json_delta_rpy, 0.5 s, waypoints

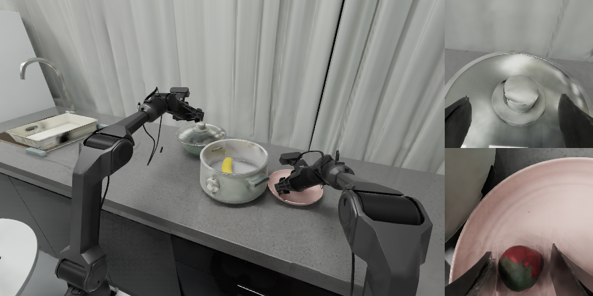R 468 -111 29, 43 47 -77, 67 -74 -9, 41. L 583 295 192, 84 1 -54, 2 -100 1, 72. Camera -156 -119 517, 81 31 -49, 36 -93 0

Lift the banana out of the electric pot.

{"right": {"position": {"x": 1.8, "y": -9.9, "z": 77.0}, "rotation": {"roll": 0.1, "pitch": -2.2, "yaw": -2.8}}, "left": {"position": {"x": 0.2, "y": 0.0, "z": -0.1}}}
